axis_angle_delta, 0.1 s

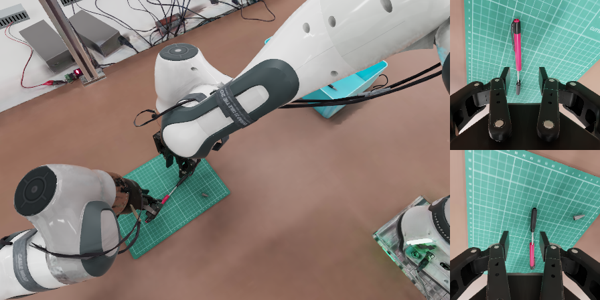R 490 -71 61, -10 24 -97, -95 -32 2, 43. L 453 20 63, 13 -34 -93, 93 37 0, 40. Camera 153 -4 764, 39 -26 -88, -55 -84 0

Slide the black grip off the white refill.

right position: -0.8 -0.1 -0.5; rotation: 0.22 -0.88 -0.42 1.1; gripper: 4.4
left position: 0.0 -0.6 -0.9; rotation: 0.93 0.34 -0.16 2.9; gripper: 4.0
